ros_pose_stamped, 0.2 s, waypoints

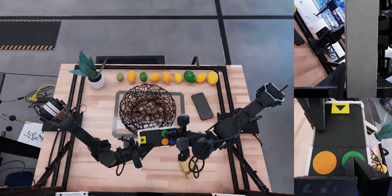R -135 -69 283, 26 83 -50, 84 5 54, 0. L -176 -3 250, 35 -94 1, -52 -18 83, 13. Camera -308 14 1038, 41 1 -91, 1 -100 0
right_pose: {position: {x: -0.1353, y: -0.0689, z: 0.2832}, orientation: {x: -0.493, y: -0.711, z: -0.480, w: 0.147}}
right_gripper: {position: 0.0000}
left_pose: {position: {x: -0.1764, y: -0.0029, z: 0.2495}, orientation: {x: 0.699, y: -0.082, z: 0.322, w: 0.634}}
left_gripper: {position: 0.0129}

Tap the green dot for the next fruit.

right_pose: {position: {x: -0.1410, y: -0.0739, z: 0.2913}, orientation: {x: -0.492, y: -0.711, z: -0.480, w: 0.145}}
left_pose: {position: {x: -0.1767, y: -0.0029, z: 0.2495}, orientation: {x: 0.698, y: -0.086, z: 0.322, w: 0.634}}
left_gripper: {position: 0.0000}
